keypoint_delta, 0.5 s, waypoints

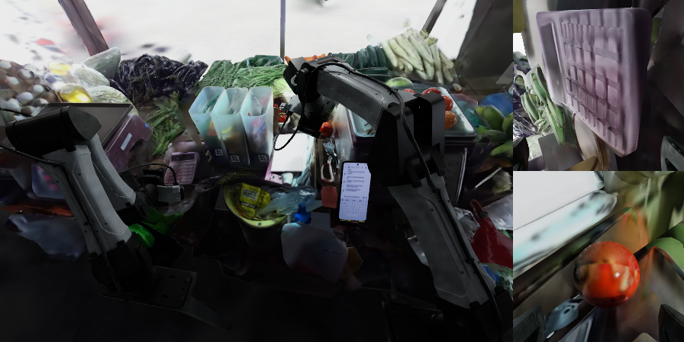R 167 463 560, 32 86 40, 51 -51 69, 74. L -369 603 470, 9 51 86, -6 86 -50, 85. Camera 651, -6 77 64, 100 7 0

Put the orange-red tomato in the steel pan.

R510539516510500505510487507 L508518529497504497496497503
